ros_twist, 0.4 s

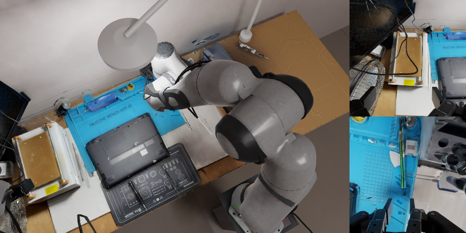R 528 -208 73, 1 -2 -100, 21 -98 2, 30. L 344 357 369, 45 -2 -89, -1 -100 2, 88. Camera 63 -7 1201, 30 -15 -94, -45 -89 0

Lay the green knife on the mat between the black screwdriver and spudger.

right_twist: {linear: {x: 0.013, y: -0.006, z: -0.029}, angular: {x: 0.00, y: 0.01, z: 0.00}}
right_gripper: {position: 0.030}
left_twist: {linear: {x: 0.000, y: 0.000, z: 0.000}, angular: {x: 0.00, y: 0.00, z: 0.00}}
left_gripper: {position: 0.088}
